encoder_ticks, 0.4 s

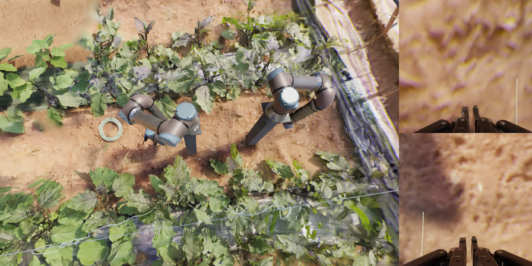R joints -41 26 91 -207 -90 -206, -99 -623 177, 0 0 -100, -97 24 0, 9. L joints 185 24 88 -202 -90 161, -168 627 176, 0 0 -100, 91 42 0, 8. Camera 475 -292 2102, -30 4 -95, 14 99 0
1581,2342,3079,-309,1025,-300,9,4158,2323,3048,-256,1024,3883,8

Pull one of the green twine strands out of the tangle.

1645,2360,3078,-326,1025,-236,9,4102,2333,3048,-266,1024,3827,8
